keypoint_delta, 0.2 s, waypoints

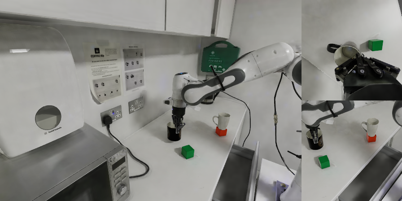R 153 480 746, 0 100 -2, 28 -2 -96, 5. Camera 585, 0 35 93, 100 1 0

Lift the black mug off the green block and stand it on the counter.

R496524507502499500500500510
